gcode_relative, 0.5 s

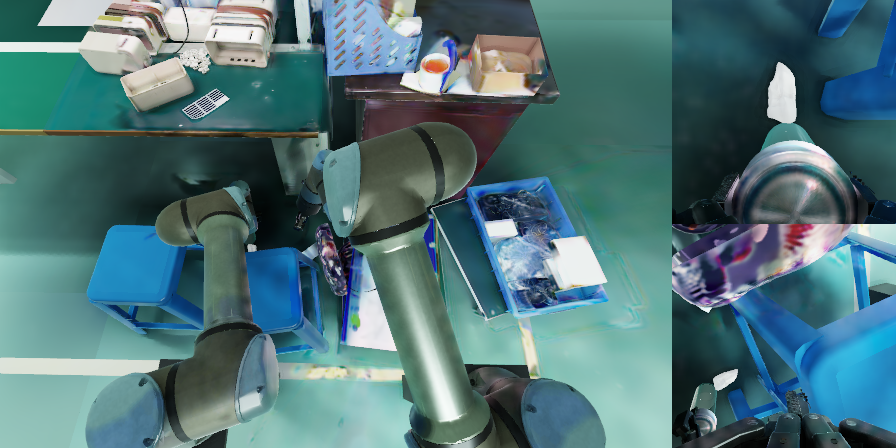R 499 150 536, -23 36 -90, -94 17 31, 0. L 656 434 185, -4 17 -98, -23 96 18, 76. Camera 71 7 1531, 40 1 -91, 1 -100 -1

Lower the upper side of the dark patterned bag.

T1 G91 G1 X-62.1 Y-38.4 Z-41.1 A-16.8 B-11.4 C26.3 S0.0
T2 G91 G1 X0.0 Y0.0 Z0.0 A0.0 B0.0 C0.0 S35.3
